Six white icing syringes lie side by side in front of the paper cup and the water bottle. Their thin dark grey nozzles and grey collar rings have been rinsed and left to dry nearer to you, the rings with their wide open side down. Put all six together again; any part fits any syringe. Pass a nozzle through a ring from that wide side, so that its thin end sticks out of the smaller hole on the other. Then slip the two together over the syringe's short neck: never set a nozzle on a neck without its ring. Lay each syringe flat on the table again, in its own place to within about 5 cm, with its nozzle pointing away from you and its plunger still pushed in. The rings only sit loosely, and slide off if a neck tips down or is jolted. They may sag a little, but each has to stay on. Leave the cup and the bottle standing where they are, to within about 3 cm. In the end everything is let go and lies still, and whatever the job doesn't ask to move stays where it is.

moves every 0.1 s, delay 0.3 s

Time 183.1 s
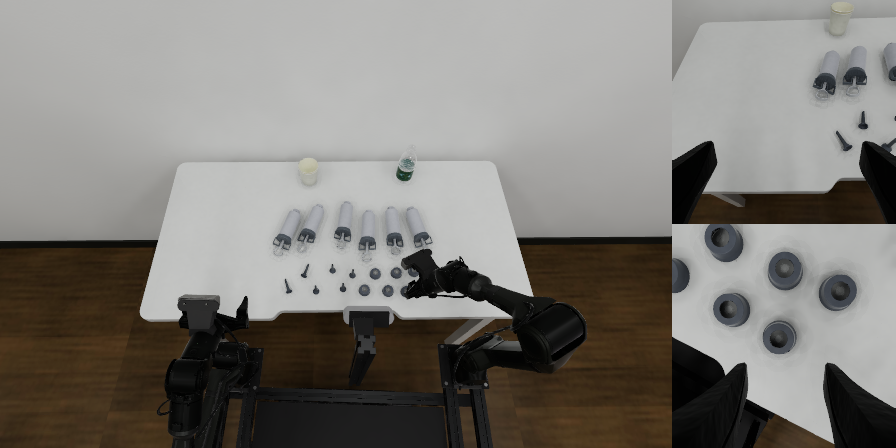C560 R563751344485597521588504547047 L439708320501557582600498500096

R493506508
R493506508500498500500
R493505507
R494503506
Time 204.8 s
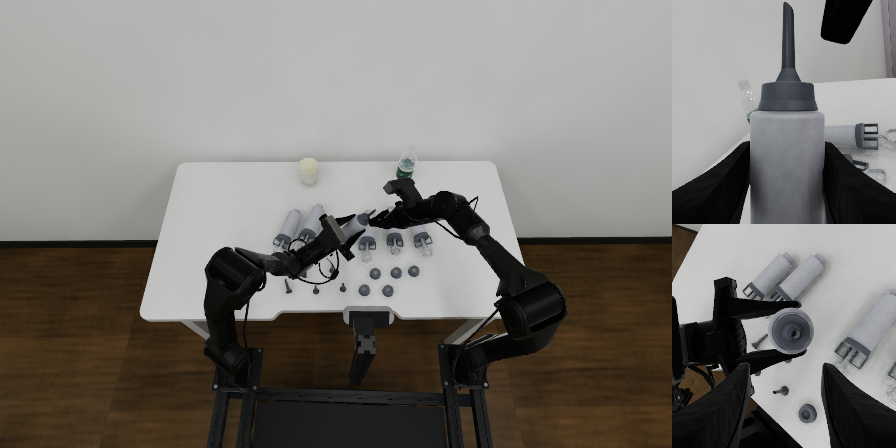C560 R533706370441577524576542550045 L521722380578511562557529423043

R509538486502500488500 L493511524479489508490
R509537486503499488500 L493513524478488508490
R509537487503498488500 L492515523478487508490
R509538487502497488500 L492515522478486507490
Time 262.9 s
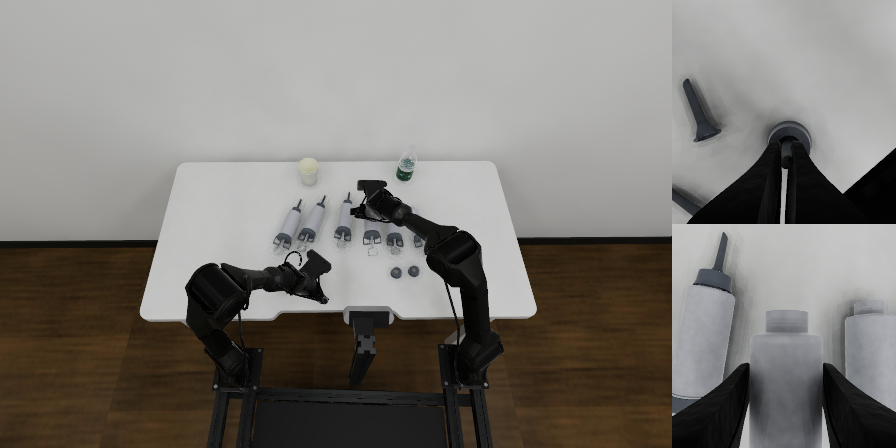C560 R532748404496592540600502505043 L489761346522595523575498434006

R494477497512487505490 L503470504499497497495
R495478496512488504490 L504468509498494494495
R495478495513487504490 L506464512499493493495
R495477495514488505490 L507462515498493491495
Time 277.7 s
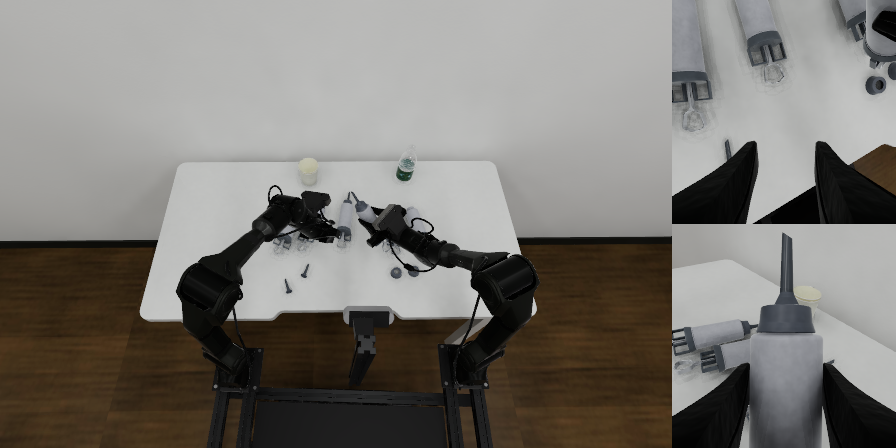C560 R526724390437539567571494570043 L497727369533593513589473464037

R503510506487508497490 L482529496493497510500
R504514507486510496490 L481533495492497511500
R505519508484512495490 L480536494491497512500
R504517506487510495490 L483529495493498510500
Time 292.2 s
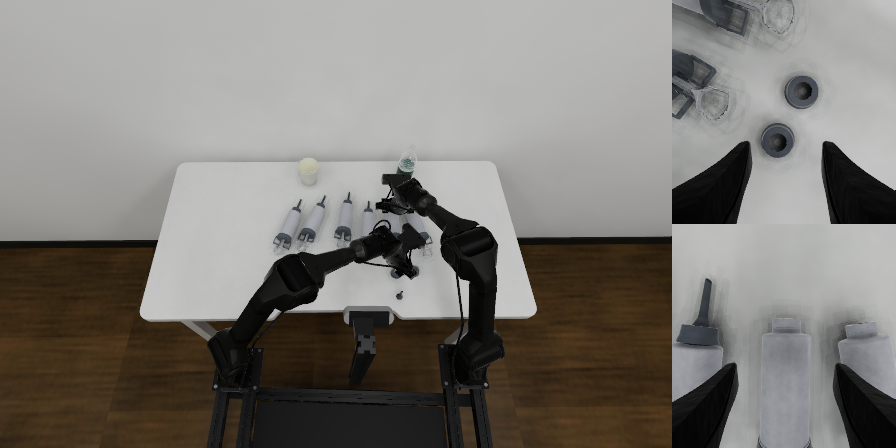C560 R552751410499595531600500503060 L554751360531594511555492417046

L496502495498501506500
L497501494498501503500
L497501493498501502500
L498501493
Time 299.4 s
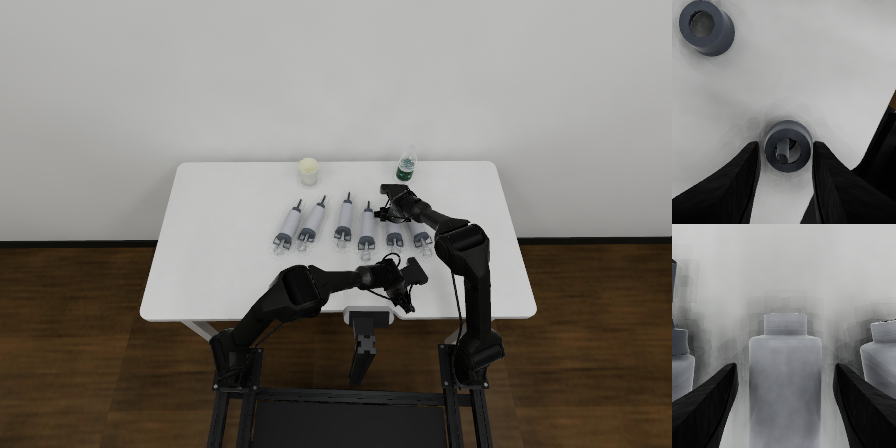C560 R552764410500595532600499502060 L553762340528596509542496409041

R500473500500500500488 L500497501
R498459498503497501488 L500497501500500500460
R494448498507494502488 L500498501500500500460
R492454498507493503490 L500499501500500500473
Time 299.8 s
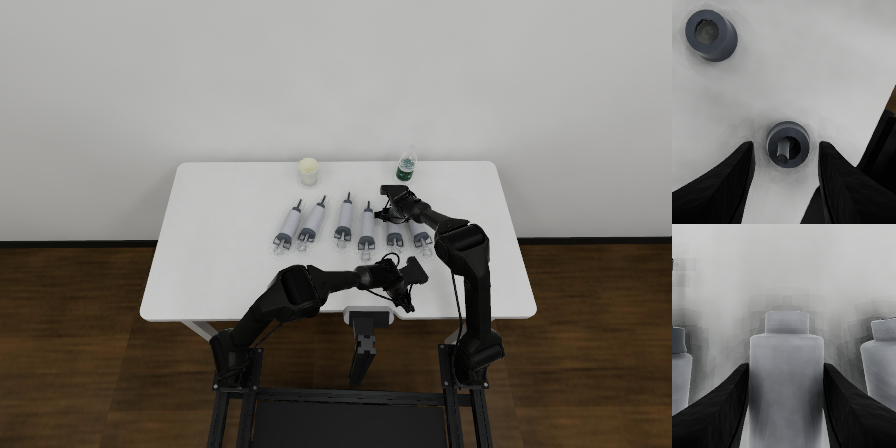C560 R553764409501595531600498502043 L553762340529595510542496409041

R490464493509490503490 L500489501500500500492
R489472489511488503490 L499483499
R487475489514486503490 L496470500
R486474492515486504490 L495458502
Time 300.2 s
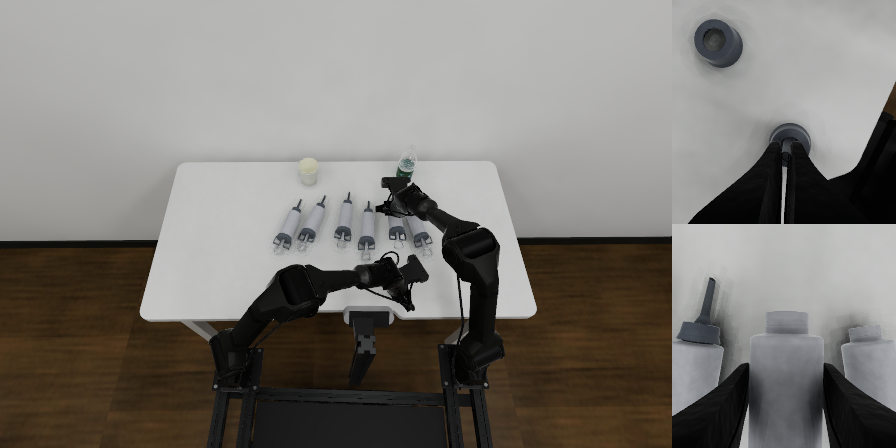C560 R551750409497593537600500508043 L554760341530595510542497409005

R489476496513488503490 L495461502
R490478497513489503490 L483470507500497500496
R490479496512490503490 L470480510500495501496
R489479495513490503490 L460485512499493501496
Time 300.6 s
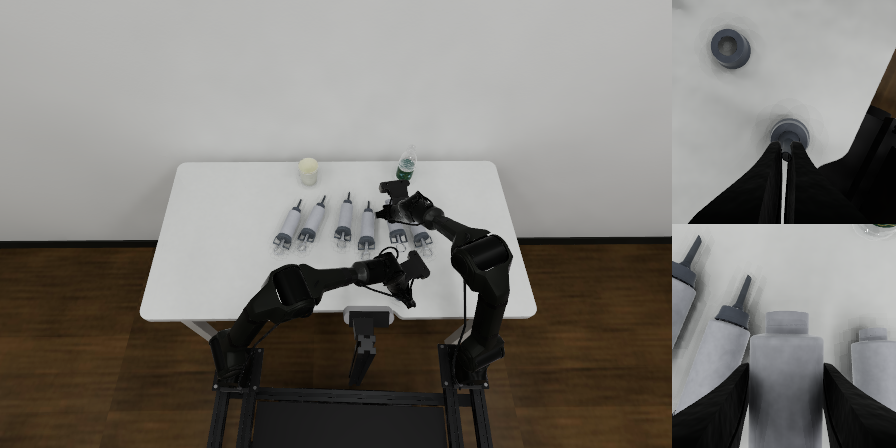C560 R548745405488587547597501522043 L553750341530595510542497409005

R491481497510492502490 L469492510499495501496
R492481497510492502490 L470493510500494500496
R491481497511491503490 L468492512501493499496
R490480495513490503490 L463490512501492498496
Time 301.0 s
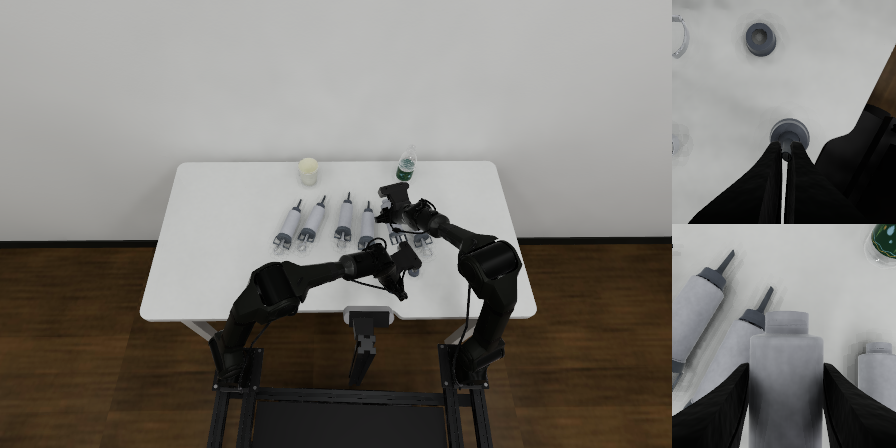C560 R546741402481582555595501532043 L543744345529595512547497412005

R491482497510493503490 L474491510501494498496
R491481497510493503490 L474489513501493497496
R491481496511492503490 L472487516501492496496
R490480495513491504490 L466484517501490495496
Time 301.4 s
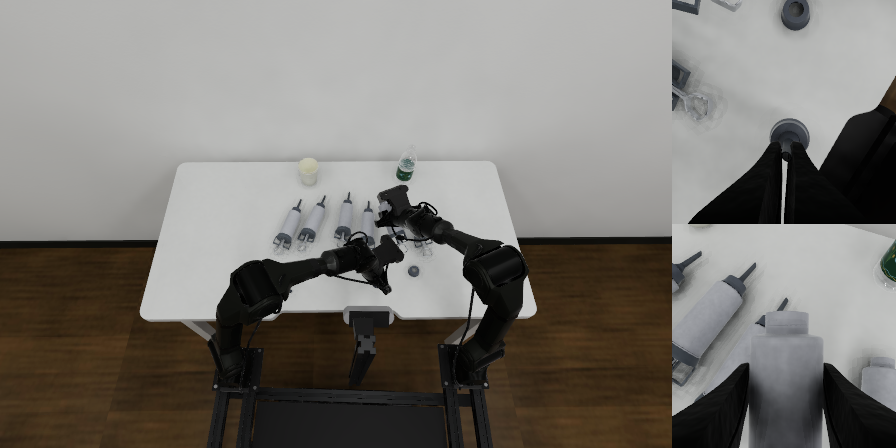C560 R544738400474576560592500540043 L532741348529595515554497416005

R491482497510494504490 L475488513500492496496
R491482497511493504490 L478484512499491495496
R491481496512492503490 L478479512498490493496
R489480494513491504490 L474474513497489491496
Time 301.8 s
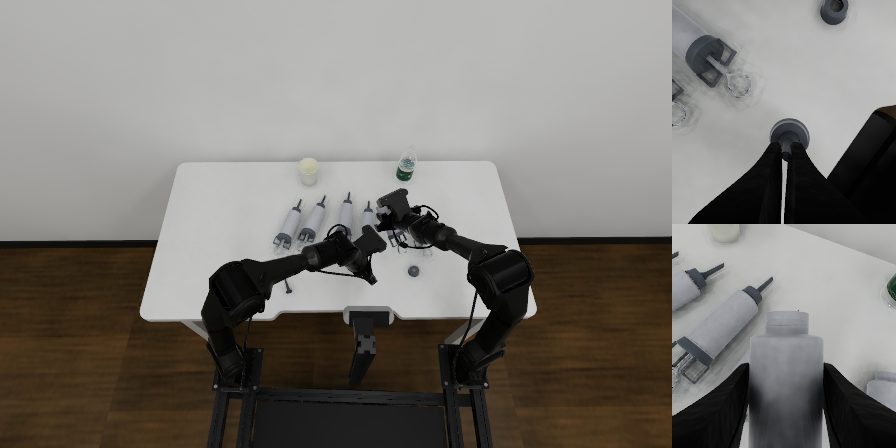C560 R541735398468569564588497547043 L522736353530593519561497421005

R491482496510493503490 L481481509497492494496
R491482496511493504490 L484478508496492493496
R490481494512492504490 L485474507494492491496
R489481493513491504490 L485468508493492489496
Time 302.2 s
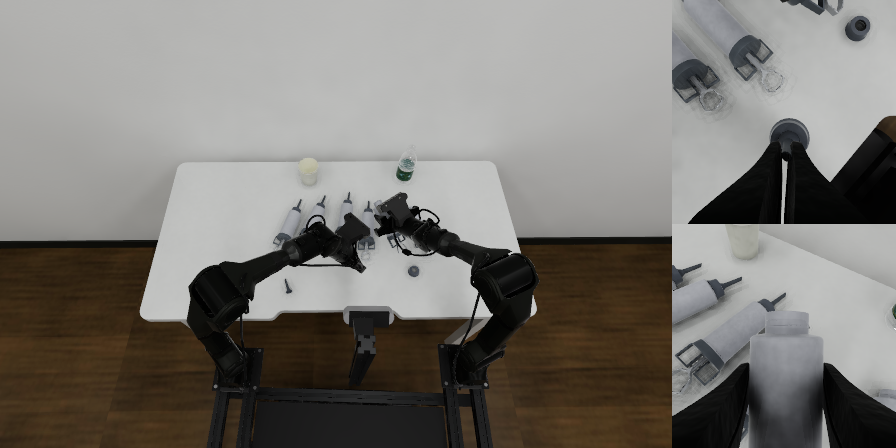C560 R539733396461562568584494554043 L515728359536591523569491429005

R489480493514491504490 L486462511494492487496
R489479493515491504490 L488459513494492486496
R489479492515491504490 L489459513495493486496
R488480491516491504490 L492459514495494486496
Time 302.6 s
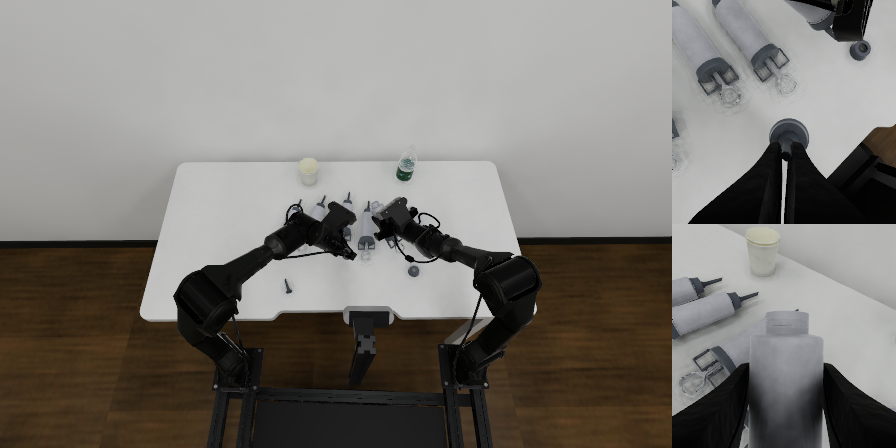C560 R536730393453554570579491560043 L510720362542588522574480436005

R488480491516490505490 L494459516496495486496
R488481491515491505490 L495461516497496486496
R487481491516491505490 L503466519498498489496
R488484491515491505490 L509473520498499492496
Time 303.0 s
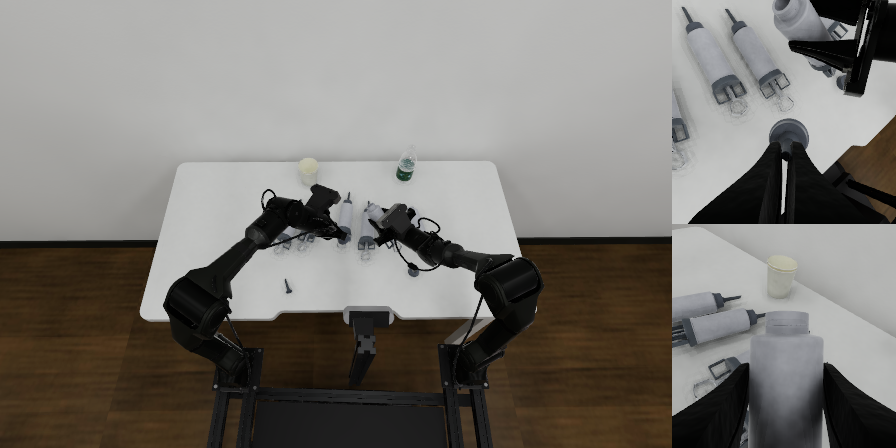C560 R533727390444542571573485567043 L506707368553582523576466444005

R489487491514492504490 L512480520498500494496
R492491494510494503490 L510492512497501496496
R493491494510495503490 L512500509496501498496
R492492493510494504490 L513503508496500499496
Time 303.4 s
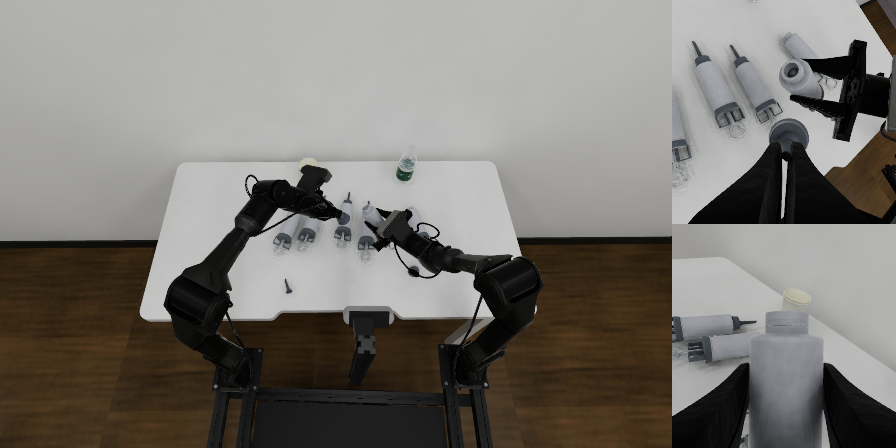C560 R529723386435529570567479571043 L507696375560575526574460446005

R492492493510494504490 L514504508497500499496
R492492493509495504490 L513505506
R495493496507497503490 L510504503
R496494497506497503490 L509506502
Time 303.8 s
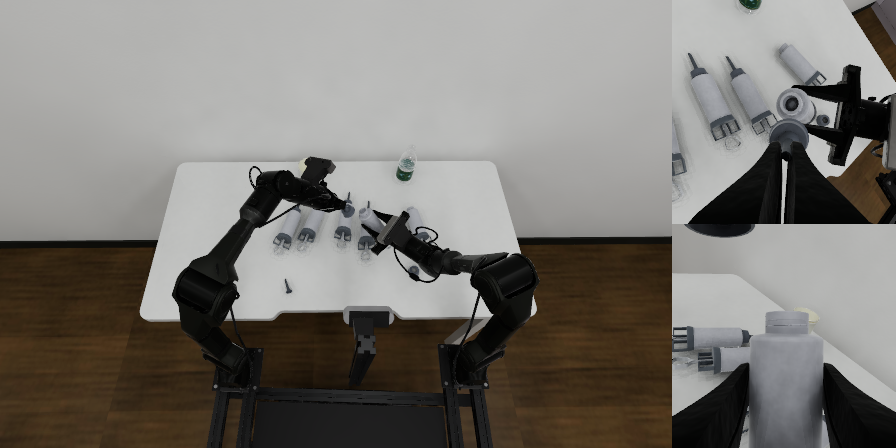C560 R527722384429521568563475573043 L509696379561575525574457448005

R496495497506497502490 L509507501
R495495496506497502490 L509508500
R496495496506497503490 L510510500
R497495497505498502490 L508510500
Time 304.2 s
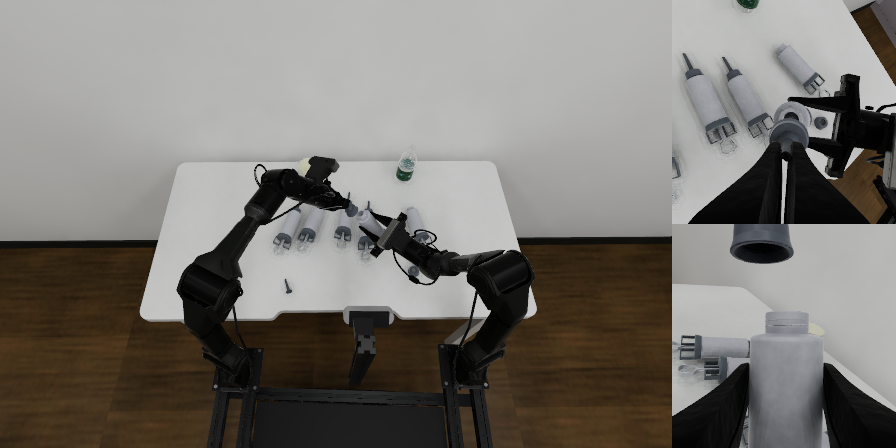C560 R525721382426515566561473574043 L511696379562575524573457447005

R498495498504499502490 L506509500
R499496500503500501490 L504507501
R499496500 L503506501
R500497501 L503506501
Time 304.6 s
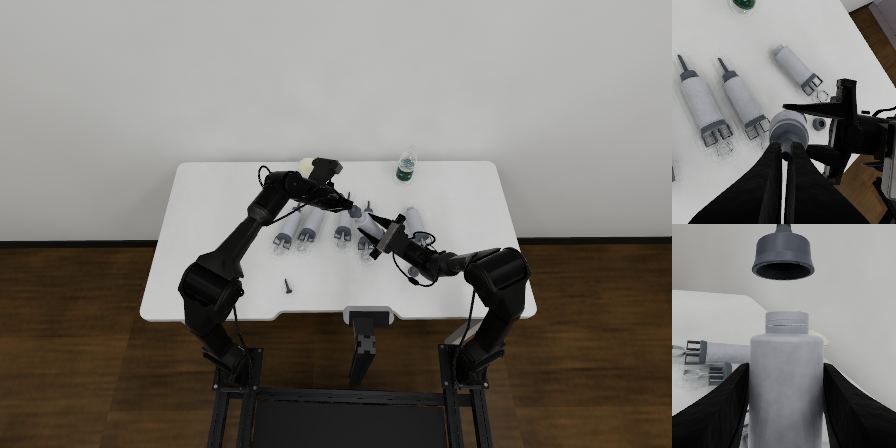C560 R524720381425511565560471575043 L513697379562575525573457447005

R500497501 L503505501
R500497501 L502503500
R500498501
hold
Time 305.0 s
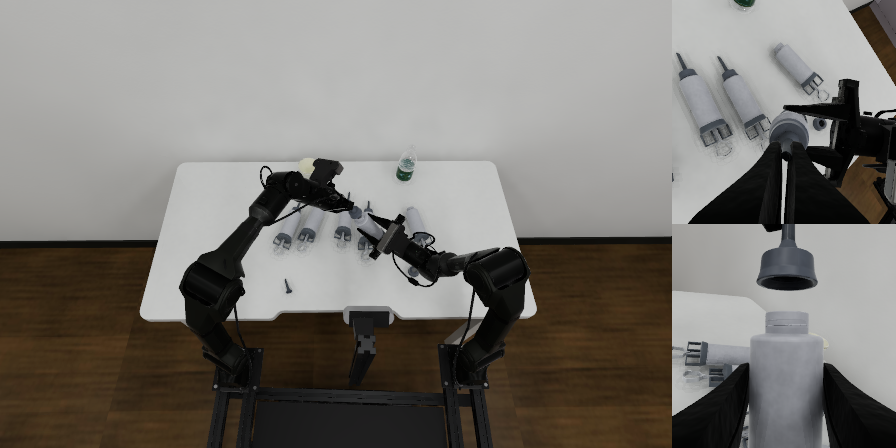C560 R524720381424510564559470575043 L513699379562575524573457447005

hold
hold
L501502499
L502504499
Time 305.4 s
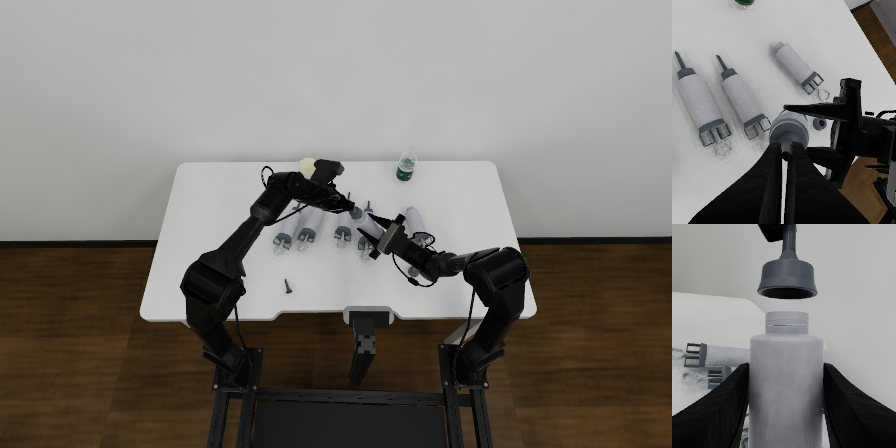C560 R524720381424510564559469574043 L514699379562575524573457447005

L503505499
L504505500
L504505500
L504505500
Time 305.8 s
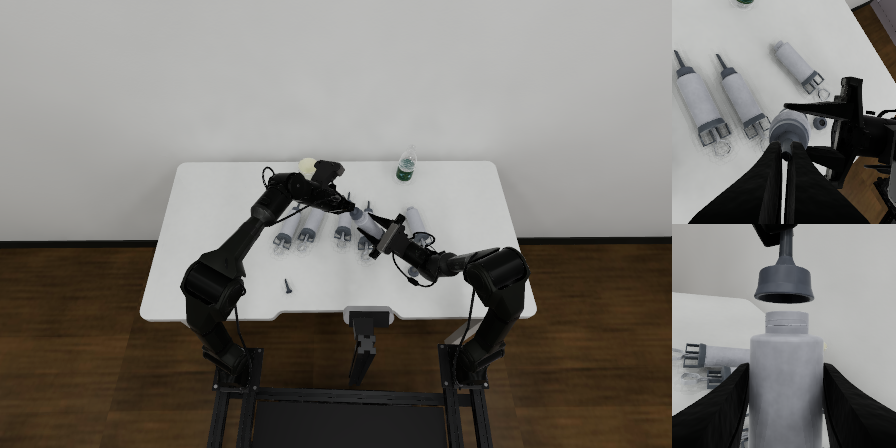C560 R524720381424509565560470574043 L514700379562575524573457448005

L503506500
L503505500
L503505500
L504505499
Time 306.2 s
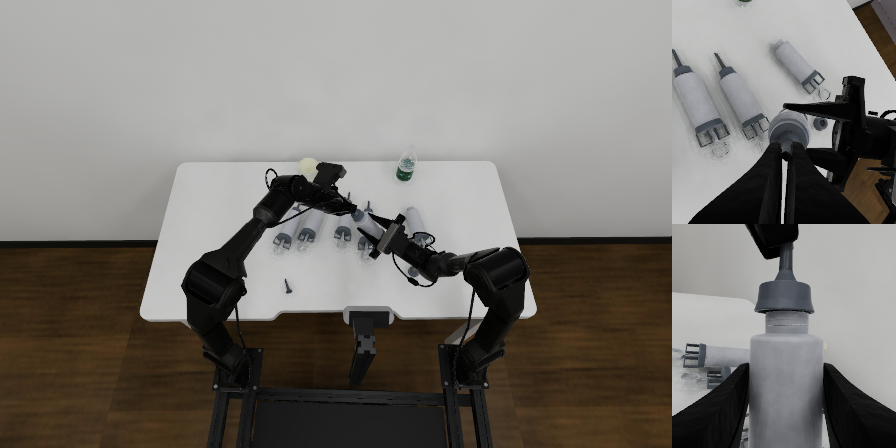C560 R524720381424509565560470574043 L515702379561575524573457448005

L504505499
L504506499
L503504500
L503502500
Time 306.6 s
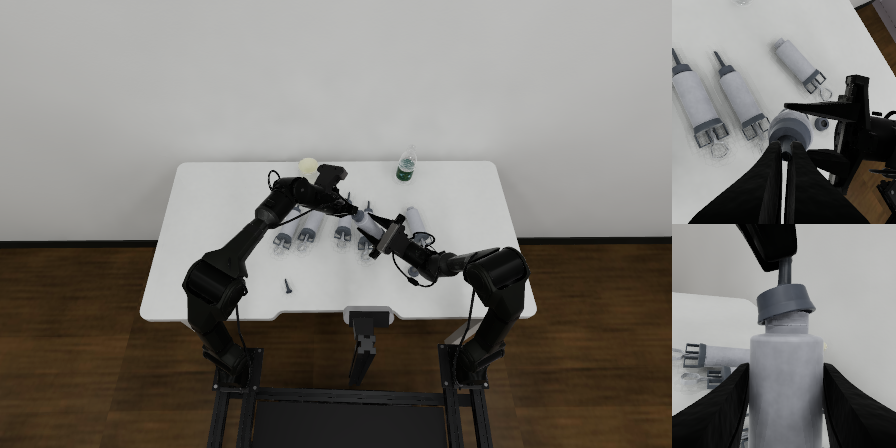C560 R524720381424509565560470574043 L516704379561575524574457448005

L502500500
L502500499
L502500499
L502500499
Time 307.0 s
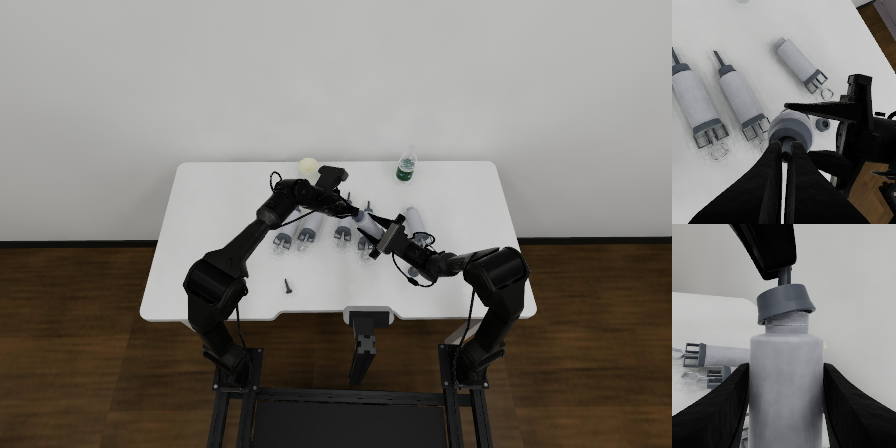C560 R524720381424510565560470574043 L516705379561575524574457448005

L502500499
hold
hold
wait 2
L502499501
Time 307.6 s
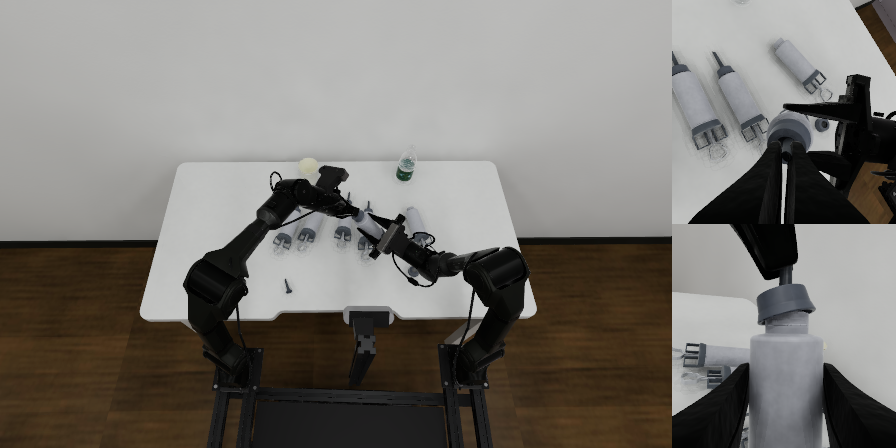C560 R524720381424510565560470574043 L516705379561575524573457448005

L503497502
L504496503
L504496502
L503497501
L501498499
L499499497
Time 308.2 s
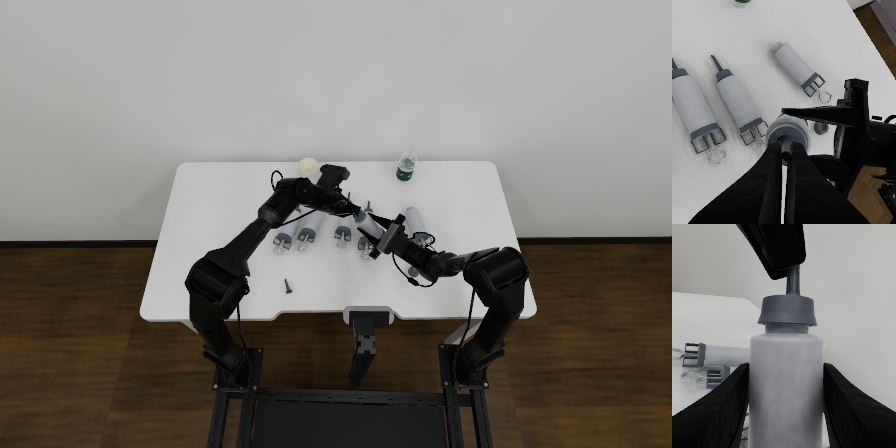C560 R524720381425510565560470574043 L518704380562575524573457447005

L497501496
L497501496
L496502496
L496502496
L497501496
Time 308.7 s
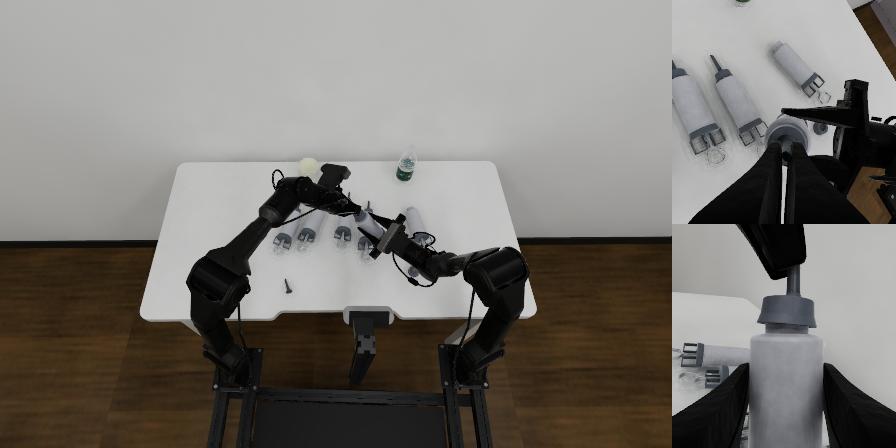C560 R524720381425510565560470574043 L518704380562575524573456448005

L497501496
L497501496
L497501497
L497501497
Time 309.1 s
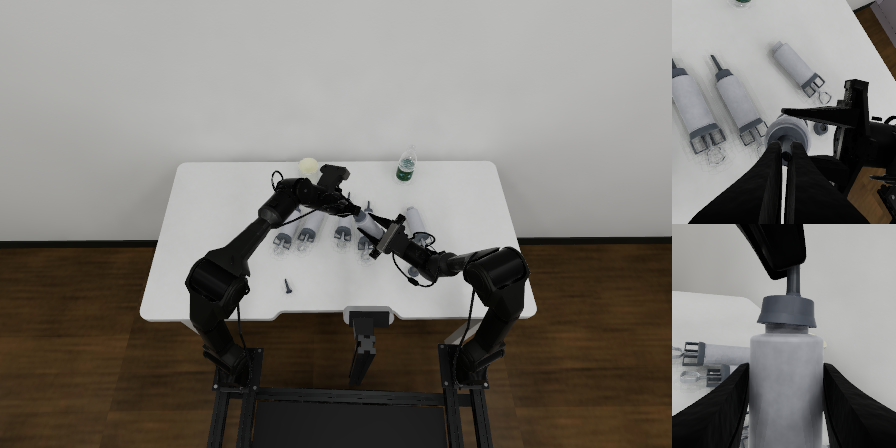C560 R524720381425510565560470574043 L518704380562575525573456448005

L498501497
L498501497
L499501498
hold
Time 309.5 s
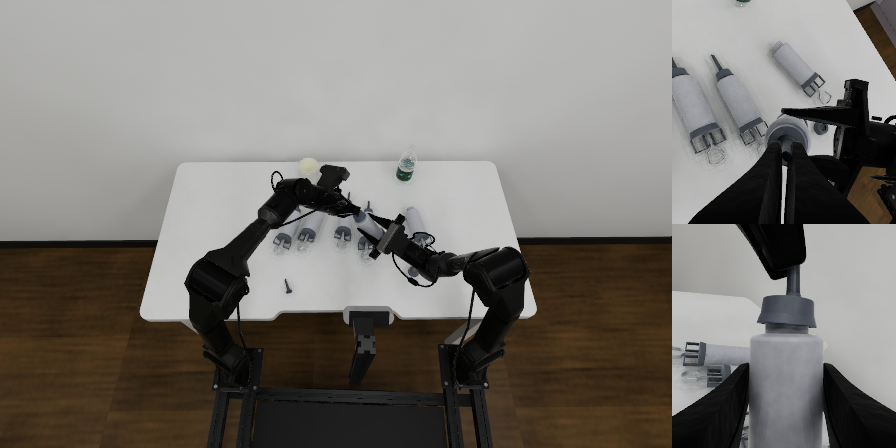C560 R524720381424510565560470574043 L517704379562575525573456448005

hold
hold
L499500499499501500526
L499500499499501500526
L492496493500500500518
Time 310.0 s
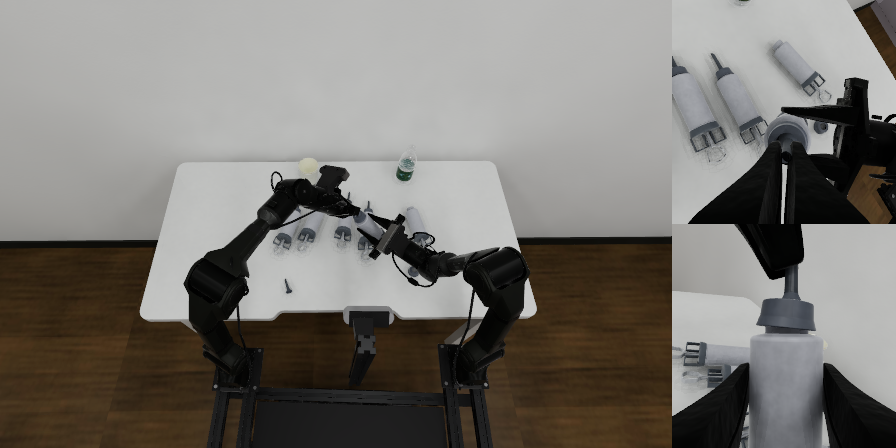C560 R524720381424510565560470574043 L517704379562575524573456448005

R501503500 L484490490
R501503500 L474494484498496501509
R501503500 L467497482496493502509
R501503500 L474499489496494501505
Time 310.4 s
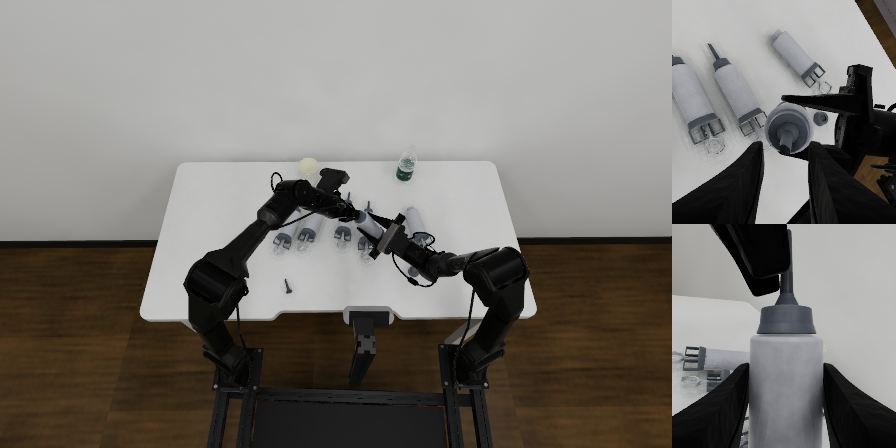C560 R524719381424508565560470574043 L516706376561577521573456447029

R506505505494503498490 L475508492494492503500
R510506510490505496490 L474515494492490505500
R515507516484509496490 L471520493489487507500
R518509520481511495490 L469523493488486508500
